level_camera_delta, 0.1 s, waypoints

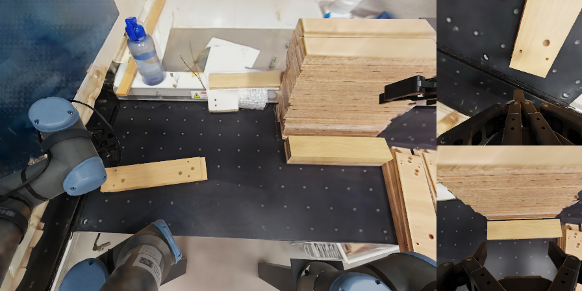R 381 320 283, 4 87 48, 100 -1 -6, 88. L -432 594 265, -33 94 7, 37 20 -91, 0. Camera 742, -1 87 49, 100 1 0

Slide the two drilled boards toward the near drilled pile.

L490525495491510504500
